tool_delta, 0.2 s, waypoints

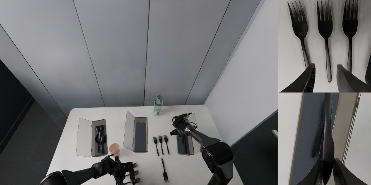R 312 864 427, 39 90 19, 91 -41 8, 14. L -93 918 194, 19 98 6, 26 1 -97, 26. Camera 976, 0 73 68, 100 -1 0

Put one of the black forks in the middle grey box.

R500512508499496499486 L491504509499496502501
